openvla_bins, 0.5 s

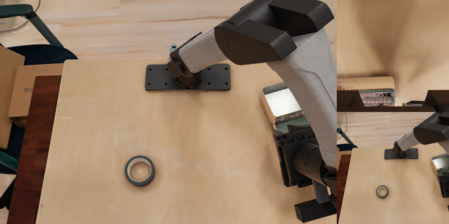R 232 37 740, -7 -5 100, -97 25 -6, 32. Camera 745, -9 -43 -90

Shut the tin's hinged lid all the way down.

130 132 135 140 125 127 108
